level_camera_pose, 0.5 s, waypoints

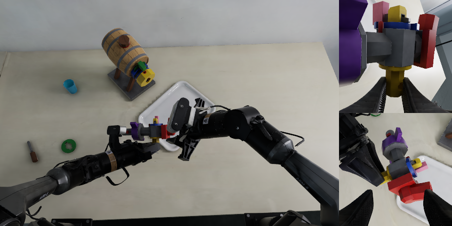R 12 623 254, -62 76 22, 29 -4 96, 59. L -51 712 237, 78 45 43, 59 -75 -30, 20. Camera 857, 0 90 44, 100 0 0
R503656313438576522529496596059 L487678309578545543559425470020

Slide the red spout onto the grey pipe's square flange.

R503659313448579533496460591060 L487678309578545544559425470008
